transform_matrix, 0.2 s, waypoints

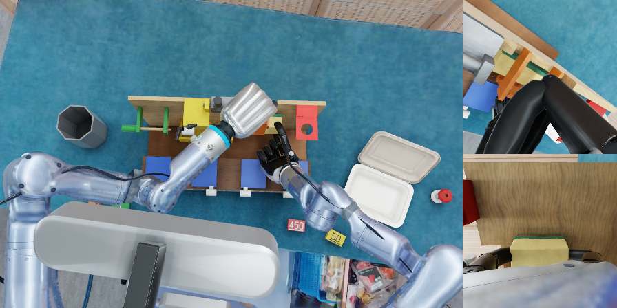R 473 -110 152, 99 12 -2, -2 0 -100, 59, tips -20 85 128, -34 130 146, -35 76 91, -47 74 74, -60 69 60. L 481 -63 250, 18 -31 -93, 66 -67 35, 0, tips 4 98 105, 28 100 138, 31 83 91, 43 85 73, 56 79 58. Camera 228 -37 1107, 17 3 -98, 16 -99 0
right matrix: 0.124 -0.017 0.992 0.473 -0.992 0.002 0.124 -0.110 -0.004 -1.000 -0.017 0.152; gripper: 0.059; thumb: -0.020 0.085 0.128; index: -0.034 0.130 0.146; middle: -0.035 0.076 0.091; ring: -0.047 0.074 0.074; little: -0.060 0.069 0.060
left matrix: 0.734 0.656 0.175 0.481 0.674 -0.671 -0.310 -0.063 -0.086 0.345 -0.935 0.250; gripper: 0.000; thumb: 0.004 0.098 0.105; index: 0.028 0.100 0.138; middle: 0.031 0.083 0.091; ring: 0.043 0.085 0.073; little: 0.056 0.079 0.058

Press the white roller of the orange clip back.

right matrix: 0.124 -0.016 0.992 0.475 -0.992 0.000 0.124 -0.103 -0.002 -1.000 -0.016 0.152; gripper: 0.054; index: -0.034 0.129 0.146
left index: 0.028 0.099 0.138
